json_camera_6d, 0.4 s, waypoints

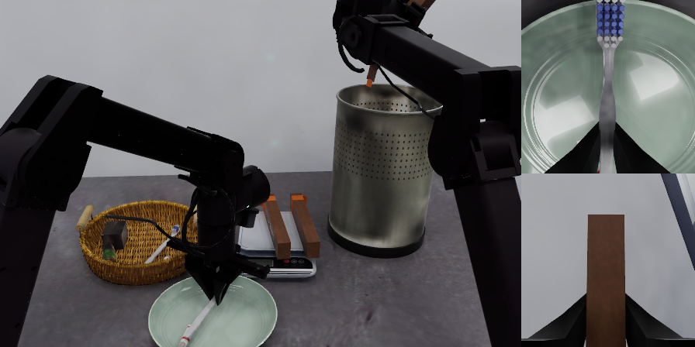R 282 -299 854, 77 -33 55, 59 69 -42, 24. L -72 199 759, -4 92 40, 89 21 -41, 9. Camera 545, 0 -91 -42
{"right": {"position": [0.282, -0.299, 0.854], "rotation": [0.244, -0.649, -0.720, 0.593, 0.687, -0.419], "gripper": 0.024}, "left": {"position": [-0.072, 0.199, 0.759], "rotation": [0.458, -0.341, 0.821, 0.888, 0.214, -0.407], "gripper": 0.009}}

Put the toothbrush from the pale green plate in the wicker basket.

{"right": {"position": [0.284, -0.299, 0.861], "rotation": [0.230, -0.652, -0.722, 0.601, 0.679, -0.422], "gripper": 0.018}, "left": {"position": [-0.070, 0.189, 0.754], "rotation": [0.460, -0.345, 0.818, 0.887, 0.211, -0.410], "gripper": 0.000}}
